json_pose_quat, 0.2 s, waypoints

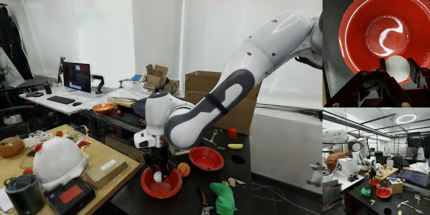R 668 221 89, 0 -1 -100, -96 -29 0, 39. Camera 333 520 563, 69 -63 -36, -67 -74 1
{"arm": {"position": [0.668, 0.221, 0.089], "rotation": [0.004, 0.802, -0.597, 0.002], "gripper": 0.039}}

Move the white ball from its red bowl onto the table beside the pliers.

{"arm": {"position": [0.667, 0.221, 0.094], "rotation": [0.003, 0.792, -0.610, -0.002]}}
